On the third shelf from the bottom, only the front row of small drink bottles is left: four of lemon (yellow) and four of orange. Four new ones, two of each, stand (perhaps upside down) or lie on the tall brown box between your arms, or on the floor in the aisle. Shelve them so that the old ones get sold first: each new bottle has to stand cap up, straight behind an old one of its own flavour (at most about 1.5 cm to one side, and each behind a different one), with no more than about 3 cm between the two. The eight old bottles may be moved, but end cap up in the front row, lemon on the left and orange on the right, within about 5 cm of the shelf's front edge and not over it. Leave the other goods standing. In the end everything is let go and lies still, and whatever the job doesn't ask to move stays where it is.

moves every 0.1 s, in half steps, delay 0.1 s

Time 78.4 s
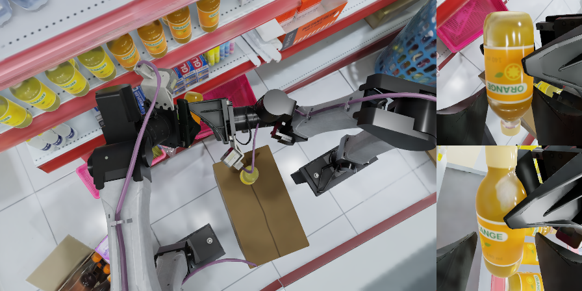C578 R481646300402490483514405471067 L484650295549565558587460471046

hold
hold
R501500498500500500460
R501500498500500500460
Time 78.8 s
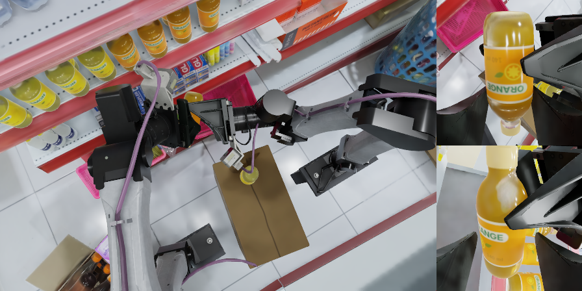C578 R481646300402490483514405471051 L484650295549565558587460471046

R500500500500500500460
R501496498500498503460
R502496497500498503460
R502496497502498501460
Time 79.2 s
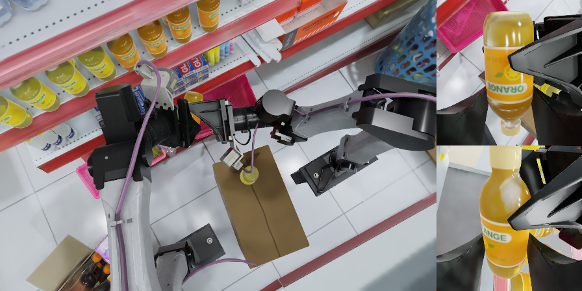C578 R481647300402491484514405472045 L484650295549565558587460471046

R501496498
R501496498
R501496498
R501496498
R501496498
R501496498
R501496498
R501496498
R501496498
R501496498
R501496498
R501496498
R501496498
L498500499500500500519
R501496498 L498500499500500500519
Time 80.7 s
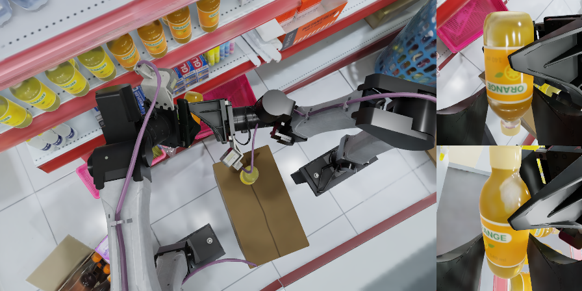C578 R481647300402491483513405472045 L484650295549565558587460471054

R501496498 L501500498500500500517
R502490504 L501502496
R503490507499504504490 L501504496
R503490507499504504490 L500504497
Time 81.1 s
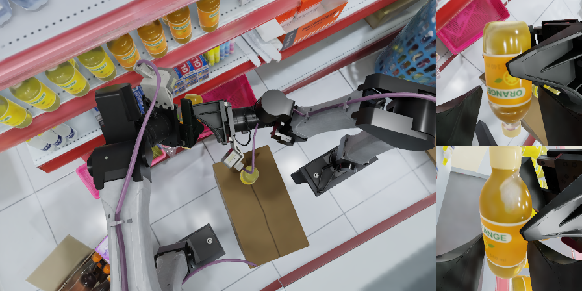C578 R481648299402492482513405472045 L484650295549564559587460470063

R501492506 L501504496
R501496506 L493488493
R501498506 L486474492
R501498506 L467438494507498505500
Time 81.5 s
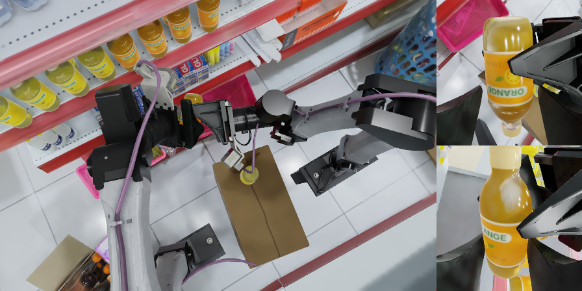C578 R481647299402490482515405472045 L483647293549565558587460471063

R499500504 L448414498515494510500
R510496507488508499490 L441416518542478527500
R518492510478512500490 L444428534566462541500
R542484520449522503490 L448446532577446544494
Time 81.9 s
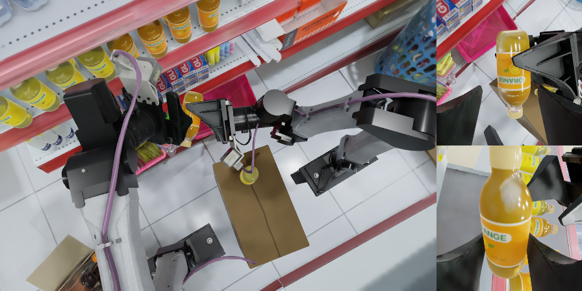C578 R482645301402488486515405474045 L476631299537551577593480469063

R559486527423530505490 L447472524569432534494
R570490539400538511490 L440506534557424523500
R571490552386542516490 L430530541549418517500
R560492561379546523490 L426538539544416511500
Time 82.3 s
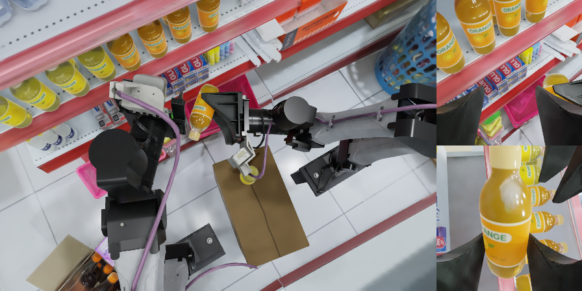C578 R492638304402481508520402509045 L474619306509507599599508491058

R552494565377548529490 L422538528540416506500
R536486564378550539490 L422532514537418499500
R521468564382552547490 L424538501534422497500
R506440558388558559490 L432546492522432496500
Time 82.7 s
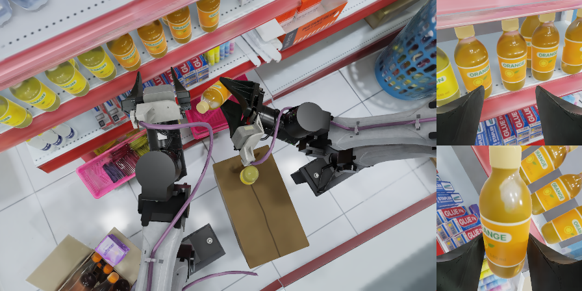C578 R499638313411485543538425553045 L468613311476469592597503526058

R502428553393562567490 L441554490508442496500
R504432544400564569490 L456556494494458498500
R504448539409566568490 L469552493487472498500
R504472529429556556490 L479546492486482500500
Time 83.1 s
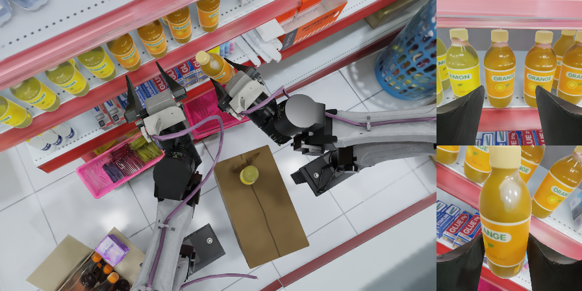C578 R499626320434493575573470562045 L463615311457462582589498545058

R503486519450544548490 L485540494488488499500
R501494508470528533490 L488538496488490499500
R494500501485514519490 L490538498490492500500
R490502498491506509490 L494530498493494500500
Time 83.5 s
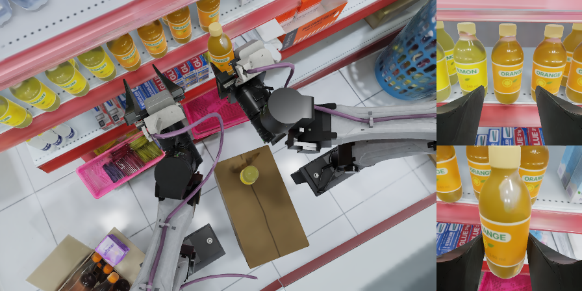C578 R501624323450497587587496549045 L461618310454465581587499549058

R483504496 L497520500494498501500
R482502495 L498506499
R480502493
R485502494
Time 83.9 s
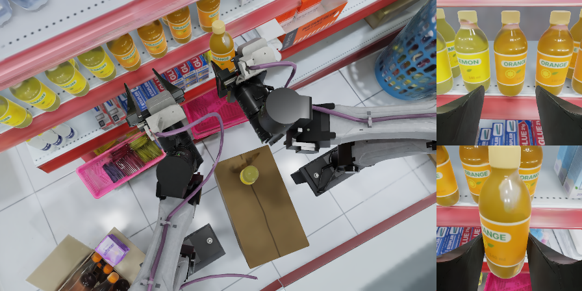C578 R500625323452498588588498548045 L461620310453466582587500550058

R491500496
R495500497
hold
hold
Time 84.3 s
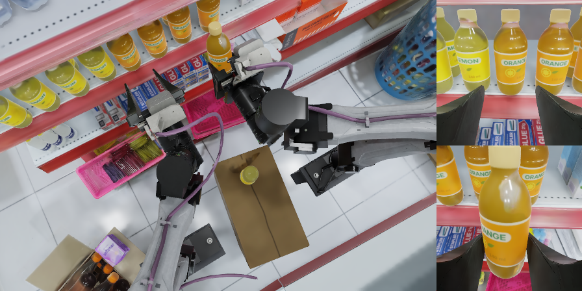C578 R500625322451498587587499548045 L461620310453467582587501550058

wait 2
L494498513
L483500527
L468502553
L459498576
L463482577508504496500
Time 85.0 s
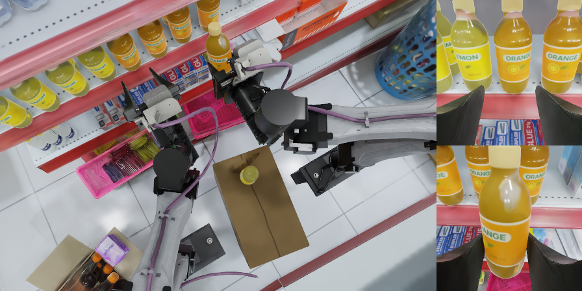C578 R500625322451499587587498549045 L456624316452470582586504552058

L471472570511506495500
L478470556512506496500
L484474547509504497500
L490480532508504499500
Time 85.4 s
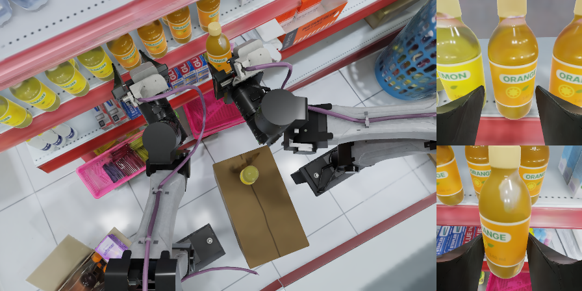C578 R500625322451499587587498549045 L452624324453469583586503551058

L492478521509502497500
L495480514509502497500
L494478513509502497500
L495478511508502499500
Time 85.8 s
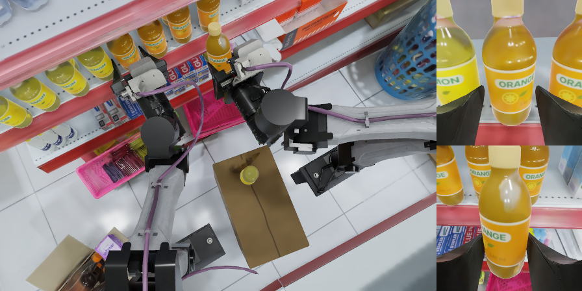C578 R500625322451499587587498549045 L452624325453469583587503550058

L495478511508500499500
L496482509507500497500
L498492506
L498496503
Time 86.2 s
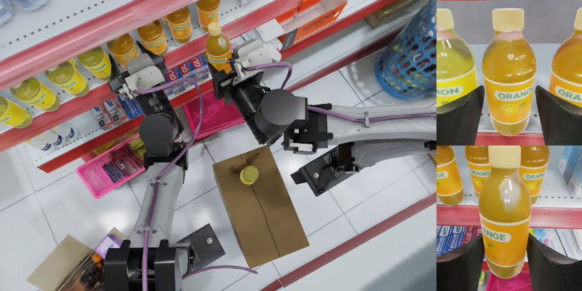C578 R500625322451499587587498549045 L451621327453467582587501550058

hold
hold
hold
hold
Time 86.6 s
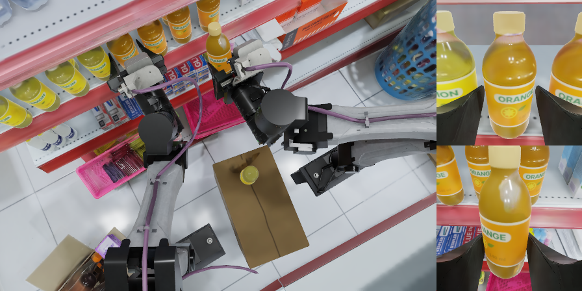C578 R500625322451499587587498549045 L451621327453467582587500550058

hold
L498502499500500500460
L498502499500500500460
L498502499500500500460
L500502500500500500460
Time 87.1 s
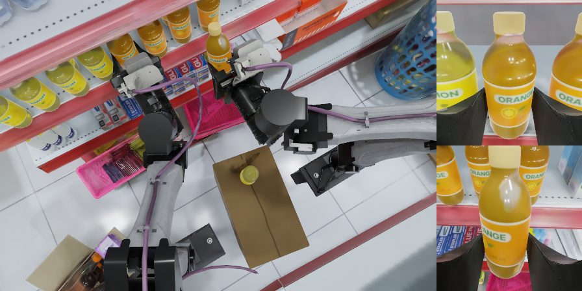C578 R500625322451499587587498549045 L451621327453467582587500550045

L500502500500500500460
L502494501492500497490
L502486504487500494490
L506482495474500484490
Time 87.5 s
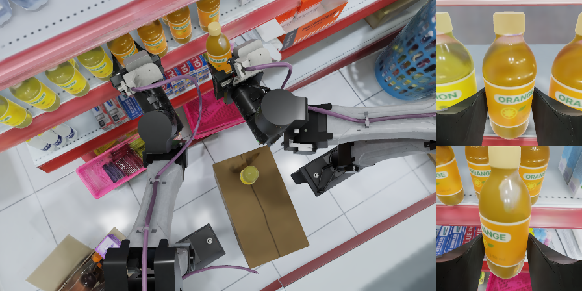C578 R500625322451499587587498549045 L451621328453471583587502550045

L508484481466500476490
L516488463465498470490
L523494453467496470490
L529508445482494477490
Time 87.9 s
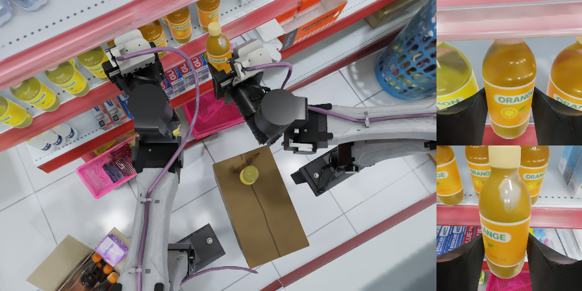C578 R500625322451499587587498549045 L452621325452500588588505548045

L534522441494496484490
L540526428503496492490
L541512409510494500490
R486500495 L495482389518496503490
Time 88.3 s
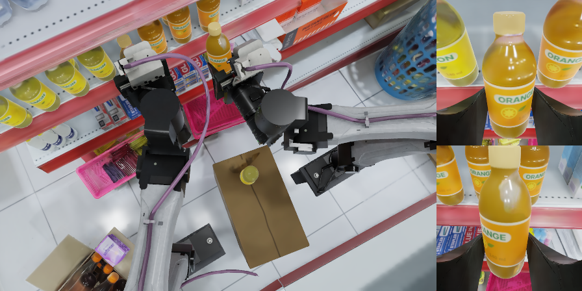C578 R500625322451499587587498549045 L460629316454509588589504546045

R472500491 L442464377522496503490
R436500473497500498490 L389464376518496503490
R411498460 L375474386511500505490
R383496448496502499490 L400488409504508505490
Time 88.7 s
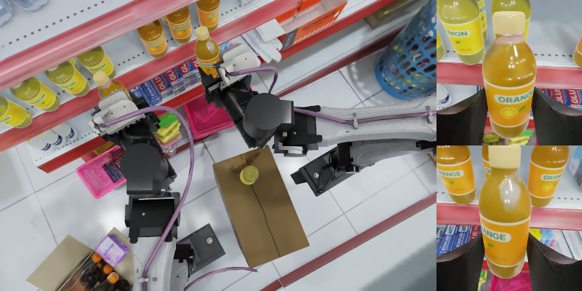C578 R486625317449501586586496551045 L438624293444501583583498556045

R372500442 L433498429501516506490
R387502453495506504490 L474498457501522506490
R406504464497508505490 L496496475501520506490
R442498482497508505490 L516496491501520506490
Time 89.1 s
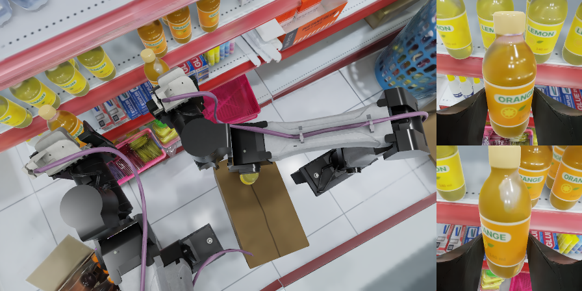C578 R465626307448502585585495552045 L428625284446502584584498554045

R464496492498508506490 L518496495501514506490
R487494501498508506490 L517494497501510506490
R498494503498508506490 L513494495503506507490
R504496505499506504490 L510494492503504507490
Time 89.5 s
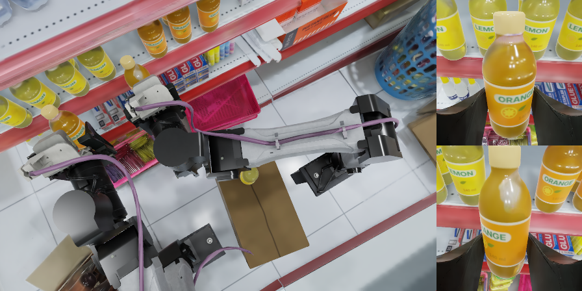C578 R462626306449502586586496551045 L430625285450502586586498550045

R505498503 L507494493504502505490
R503500502 L505490493504500505490
R503500502 L502492497
L501496498
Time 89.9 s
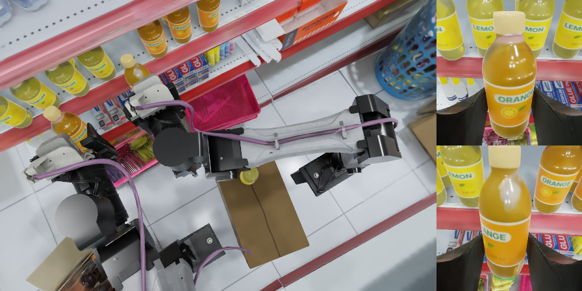C578 R462625307450502587587497550045 L431624284450500587587499550045

hold
hold
hold
hold
